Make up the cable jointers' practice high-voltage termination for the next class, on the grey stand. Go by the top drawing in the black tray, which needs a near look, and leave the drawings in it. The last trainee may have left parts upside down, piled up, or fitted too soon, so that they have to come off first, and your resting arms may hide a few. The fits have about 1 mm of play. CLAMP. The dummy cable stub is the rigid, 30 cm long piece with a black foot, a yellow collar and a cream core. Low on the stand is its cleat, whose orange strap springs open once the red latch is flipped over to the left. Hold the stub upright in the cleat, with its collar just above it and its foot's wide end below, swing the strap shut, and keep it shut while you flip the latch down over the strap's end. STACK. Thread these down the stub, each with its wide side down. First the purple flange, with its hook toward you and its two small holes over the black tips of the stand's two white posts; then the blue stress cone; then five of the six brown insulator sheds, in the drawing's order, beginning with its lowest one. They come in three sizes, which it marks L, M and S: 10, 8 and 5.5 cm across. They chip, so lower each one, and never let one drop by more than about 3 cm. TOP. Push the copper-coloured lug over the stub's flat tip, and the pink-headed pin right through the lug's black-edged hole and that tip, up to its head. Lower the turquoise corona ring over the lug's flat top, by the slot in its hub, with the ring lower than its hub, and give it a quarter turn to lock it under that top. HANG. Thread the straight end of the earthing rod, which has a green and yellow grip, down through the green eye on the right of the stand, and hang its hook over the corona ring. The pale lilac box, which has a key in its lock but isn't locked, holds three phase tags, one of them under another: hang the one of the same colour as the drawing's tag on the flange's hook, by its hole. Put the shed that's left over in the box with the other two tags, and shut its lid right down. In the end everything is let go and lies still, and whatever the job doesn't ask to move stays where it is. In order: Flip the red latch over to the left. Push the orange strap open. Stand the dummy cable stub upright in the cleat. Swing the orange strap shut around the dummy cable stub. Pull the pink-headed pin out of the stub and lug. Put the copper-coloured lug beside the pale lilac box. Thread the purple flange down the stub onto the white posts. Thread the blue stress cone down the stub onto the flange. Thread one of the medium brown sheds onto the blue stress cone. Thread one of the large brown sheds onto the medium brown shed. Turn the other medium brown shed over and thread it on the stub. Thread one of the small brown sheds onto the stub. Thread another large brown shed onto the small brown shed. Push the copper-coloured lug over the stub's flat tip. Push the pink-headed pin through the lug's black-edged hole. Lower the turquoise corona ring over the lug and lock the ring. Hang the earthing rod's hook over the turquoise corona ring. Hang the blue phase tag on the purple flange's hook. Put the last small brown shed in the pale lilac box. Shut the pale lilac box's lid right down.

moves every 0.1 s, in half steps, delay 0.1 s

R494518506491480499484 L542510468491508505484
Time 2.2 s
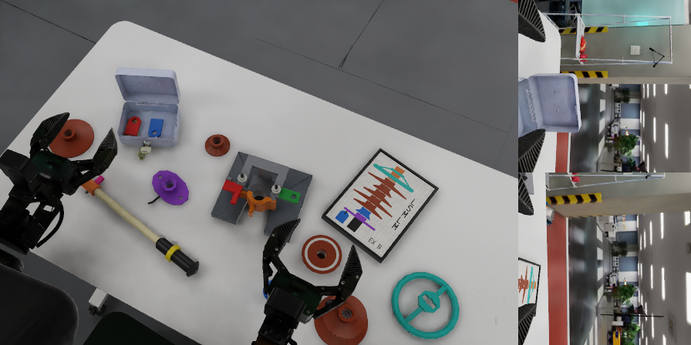C563 R534700334546503588589500453096e474685196 L422709394536502593593500464096e365685257

R486536513480458498484 L584520437484516510484
R498536511480454497471e632494471 L605518419482520510470e461484497
R496532514482452496478e642488482 L605520419481518513478e456486513
R489538517477450495471 L611518417481522513470
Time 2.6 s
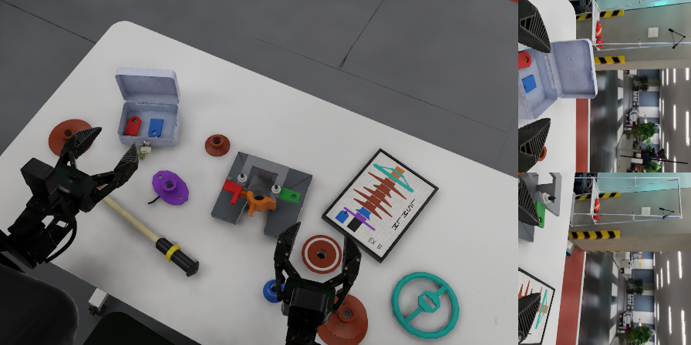C563 R530708336519515597598496481074e490685192 L437713383544516588589502455072e361684256

R493538517477452495480 L611516417482522510479
R495534517482452496472 L606516421482520510471e498506530
R497538516480454497479 L606514423482518510479e504510543
R493542517478454497471 L609510424483520512471
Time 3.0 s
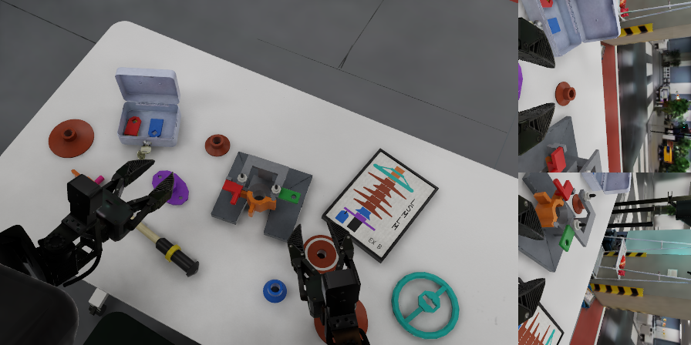C563 R527716339483530594598494519043e512682197 L458719366553533578582502443040e360684259

R494538519480452497479 L611510423482522510479
R494538519480454497475 L606506427484520508472
R496536518480456497484 L603508430484516508480e553520543
R498518513489474498491 L563500461491510503490e530512536
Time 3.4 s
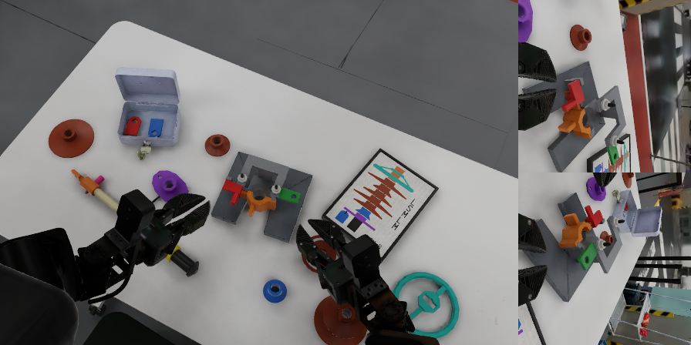C563 R523725341453544576585499553013e526678210 L479723350559548565574501432005e368688265

R508502510499494496500 L523494492
hold
hold
hold
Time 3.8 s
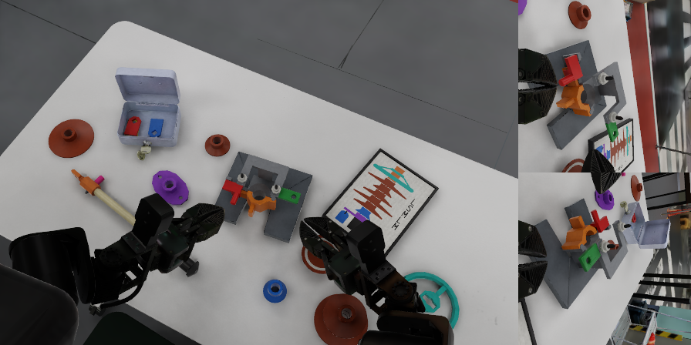C563 R524727343449547572581499558005e529676217 L485723347561550561571500430000e371689269

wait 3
L508522506
L517542511
L519544512
L519534517e504502537
L517518524e501500546
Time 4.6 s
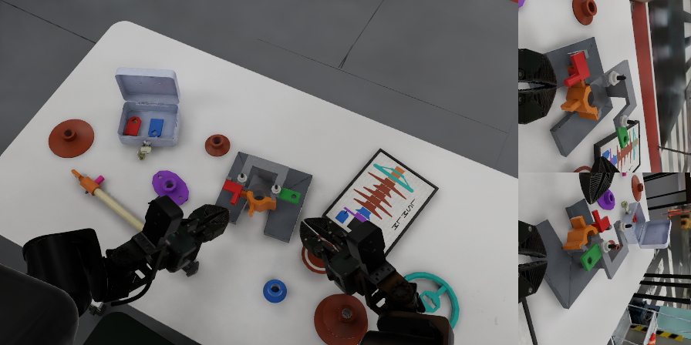C563 R524727343449547572581499558005e529676217 L487730349561550561571500430000e373689271

L511508532
L515492524
L515486518
L515474507e504498528
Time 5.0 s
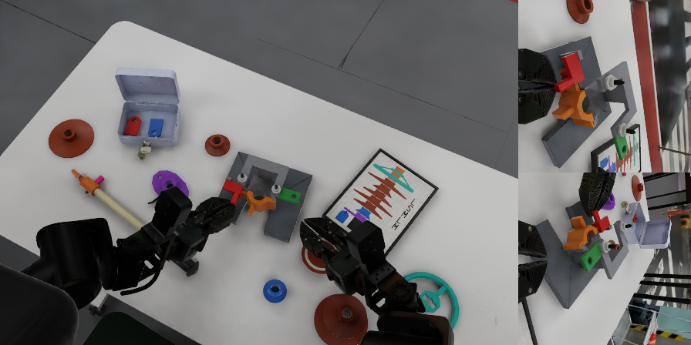C563 R524727343449547572581499558005e529676217 L490732354561551561571500430000e374690278

L511466502e497498529
L507460502
L500462500
L490460508
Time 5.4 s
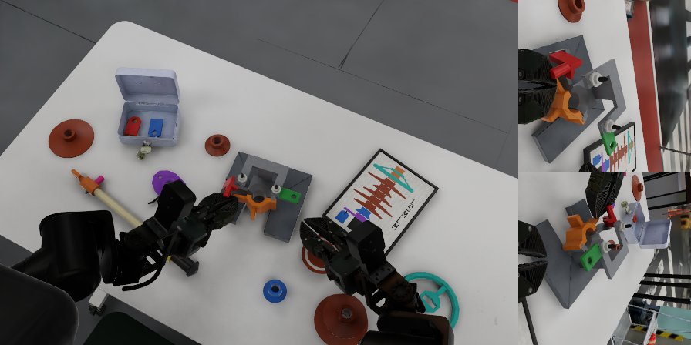C563 R524727343449547572581499558005e529676217 L491727354560552561571500429000e374689282

L486456513e479494518
L481454519504498494500e473492520
L481454524507498495500
L475452509506496494500
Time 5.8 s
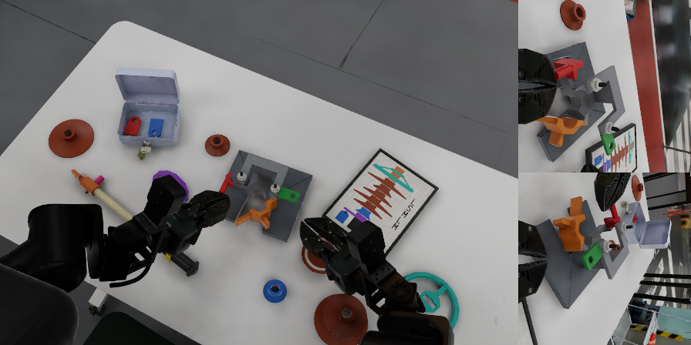C563 R524727343449547572581499558005e529676217 L486724355560553560570501429000e370688284

L475454490504498494500
L471480478
L482492485
L485492488
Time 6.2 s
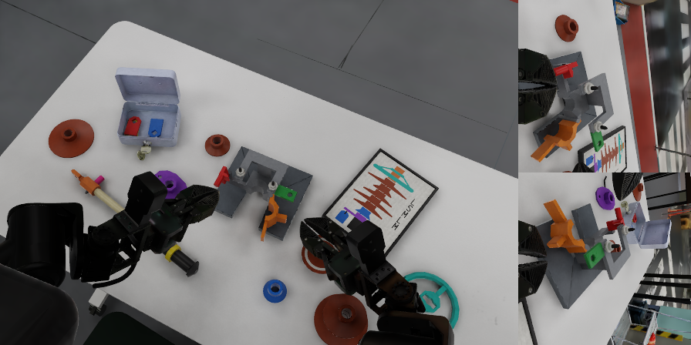C563 R524727343449547572581499558005e529676217 L482717353561550562571501430000e365687282

L485492486
L485494486
L487494488
L488494489
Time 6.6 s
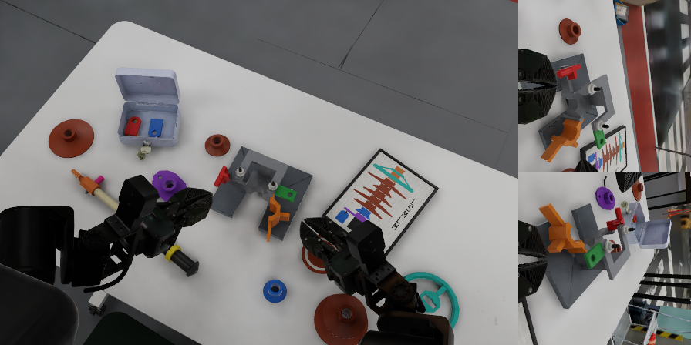C563 R524727343449547572581499558005e529676217 L479716351561550562571501430000e363686281

L488494489
L488494489
L490496491
L496498495
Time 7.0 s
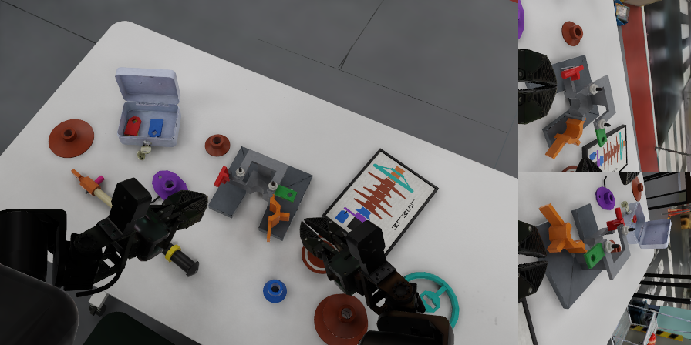C563 R524727343449547572581499558005e529676217 L477714350561550562571501430000e361686279

hold
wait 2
L482504496480484497514
L464510494461468492507
L458504502458460489507
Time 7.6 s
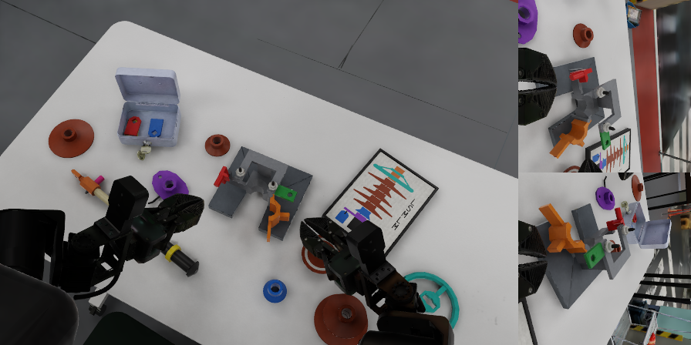C563 R524727343449547572581499558005e529676217 L474716348557556561576493435004e364687276

L456506503457458492500
L456506503457460492507e568510464
L457506504456460490506e554506483
L453512510457460492509
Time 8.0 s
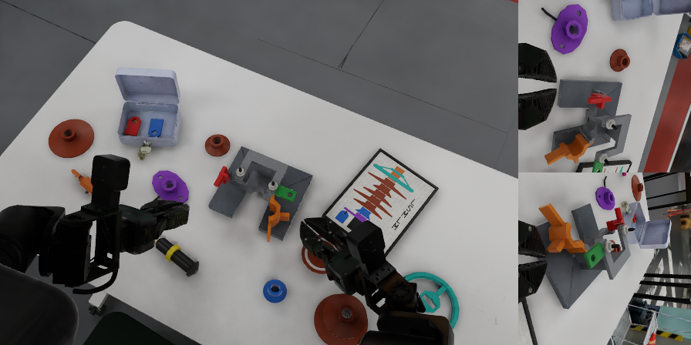C563 R524727343449547572581499558005e529676217 L466717346544572554589471465010e378690264

L459510504457460492506
L457510504458460494508e500502523
L462510501457462492506e496502525
L460512499458462494509
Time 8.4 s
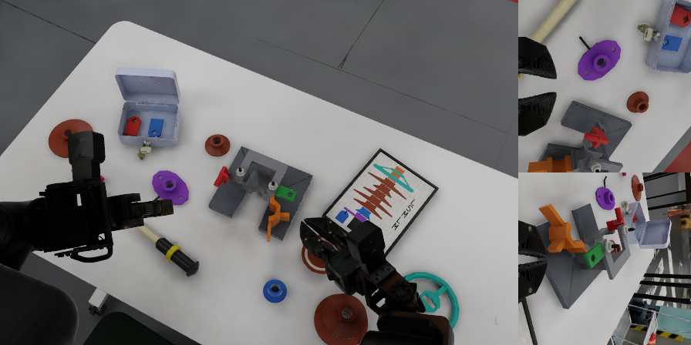C563 R524727343449547572581499558005e529676217 L457719346535585539592461504019e381690267

L460512499458462494506
L458512496453462493508e297438681
L443522488447462500506e319426672
L431528484441456500509e370424630
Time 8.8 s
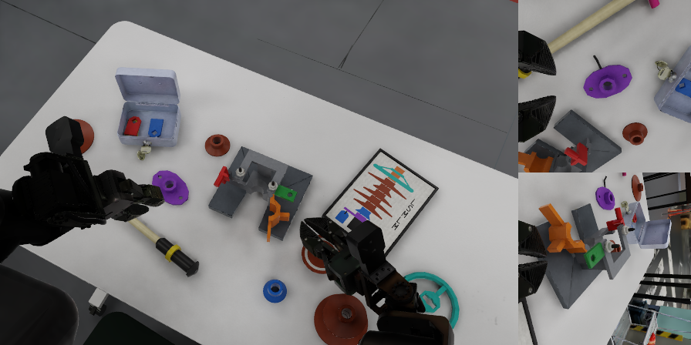C563 R524727343449547572581499558005e529676217 L452719346535590524583458536028e366687280

L428526489441452500506e413438585
L442516497451458498508e452460544
L456512501458462496506
L475504507478478497500
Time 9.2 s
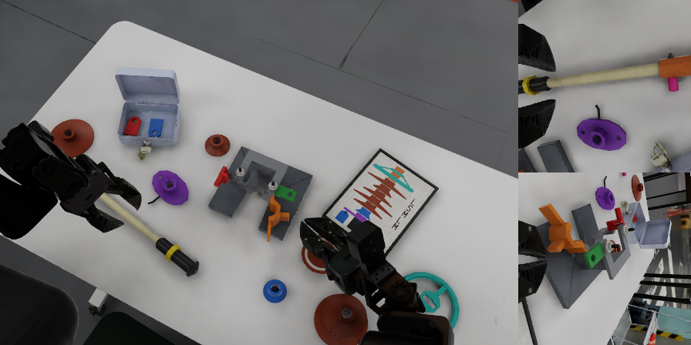C563 R524727343449547572581499558005e529676217 L441724343535594497565478573037e350677296

L489504504494494500500e491492505
Le494494506
hold
hold
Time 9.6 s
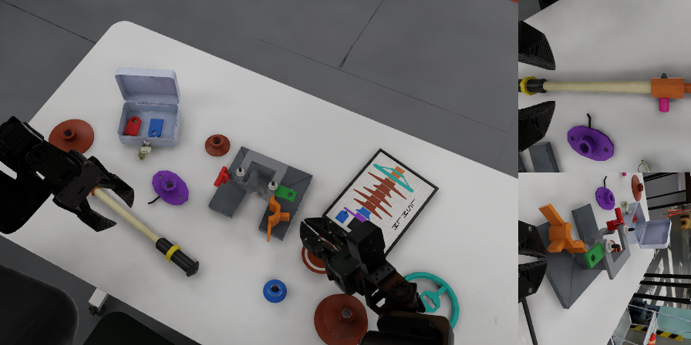C563 R524727343449547572581499558005e529676217 L438724344535593493561483578040e349676296

hold
L509526501500500500495
L517554500500498500495
L518560496498500501494e498494513
L517552494e493488524
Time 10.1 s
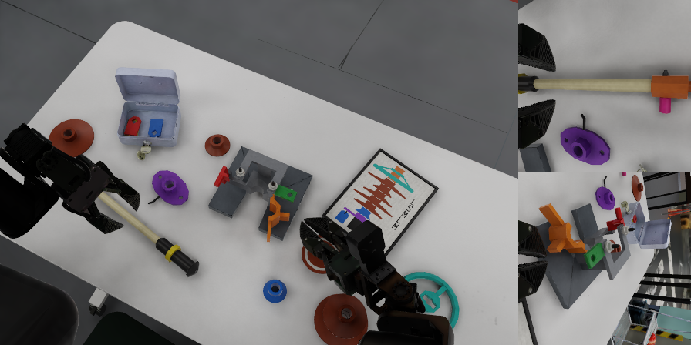C563 R524727343449547572581499558005e529676217 L441731344536593493560482578036e350677296

L510542499
L511538494
L508520497
L504506499e494492508
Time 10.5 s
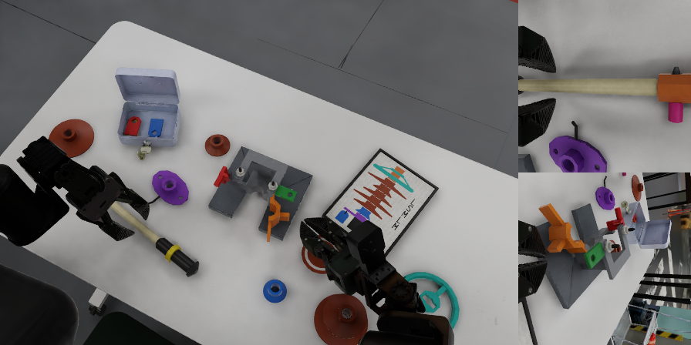C563 R524727343449547572581499558005e529676217 L443739344535593493560483578033e350676299

L503500501501500497474e493492509
L498498501502500499474
L499498496500500500481
L499500498500500500491
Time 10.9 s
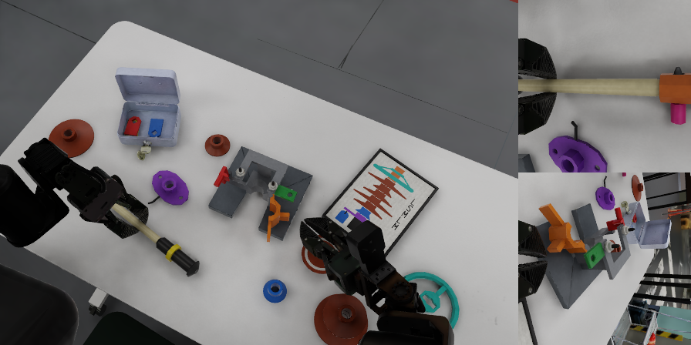C563 R524727343449547572581499558005e529676217 L443739344536593493560482578016e350675300

L500500500500500500491
L500500500500500500491
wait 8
L502464499
L502430499502502499490
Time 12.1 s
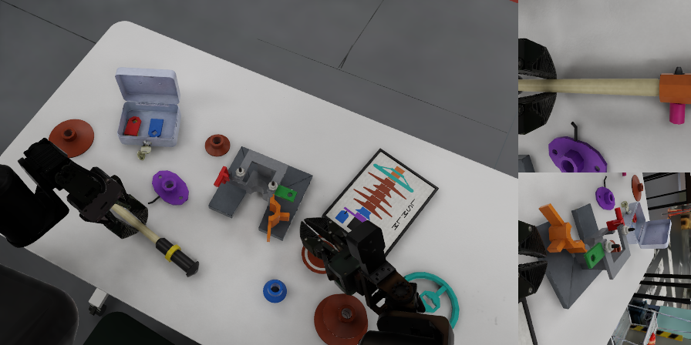C563 R524727343449547572581499558005e529676217 L443738343535593493560483578016e349675300

L522414509522516497490
L533418510535526496490e480462547
L542436498539534497490e482458551
L543452502546538499490
